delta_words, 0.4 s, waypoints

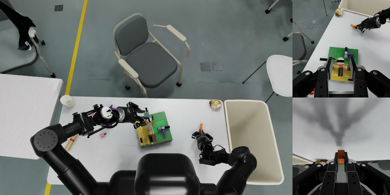R 358 1325 343, 13 71 70, -98 -1 20, 14. L -14 1001 346, 65 72 24, 33 1 -94, 37. Camera 1372, 0 91 41, 100 0 0

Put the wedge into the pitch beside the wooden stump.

R down 5 near 1 tipnear 2 cw 1 close 14 L right 0 tipaway 0 open 1
